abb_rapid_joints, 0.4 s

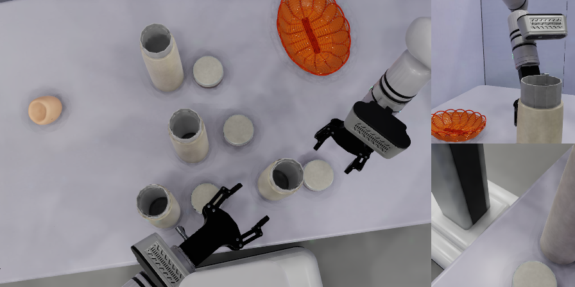R joints 41 82 -122 -48 -82 -90 53, 260 -238 85, -33 39 -86, 76 64 0, 63. L joints 26 -106 139 107 79 26 -74, 199 -61 168, 45 -85 -26, -89 -46 -3, 63. Camera 150 3 1214, 15 -3 -99, -20 -98 0
T_ROB_R: MoveAbsJ [41.4,81.7,-122.1,-48.2,-81.7,-90.0,52.8], vmax, fine, tool0;
T_ROB_R: g_MoveTo 62.9;
T_ROB_L: MoveAbsJ [26.4,-105.8,139.1,106.5,78.5,26.1,-74.5], vmax, fine, tool0;
T_ROB_L: g_MoveTo 63.1;

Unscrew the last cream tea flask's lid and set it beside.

Stop;
